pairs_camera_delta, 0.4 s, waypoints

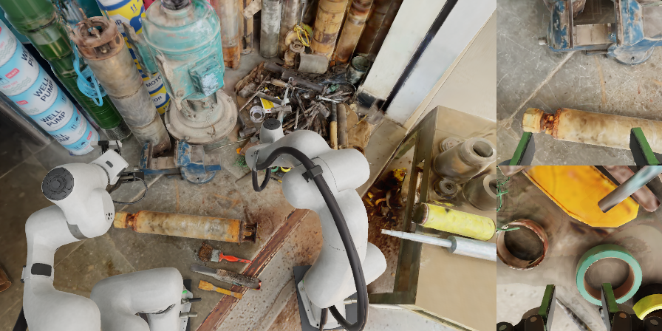R 98 8 1336, 2 49 87, 87 -43 23, 43. L -409 39 910, -3 0 100, 100 -7 3, 85. Camera 1213, -2 -48 -88

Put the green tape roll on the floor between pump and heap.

R: position x=-2 y=+2 z=+19 rotation rx=+0.6 ry=-0.1 rz=+0.0 grip=-1 | L: grip=+1
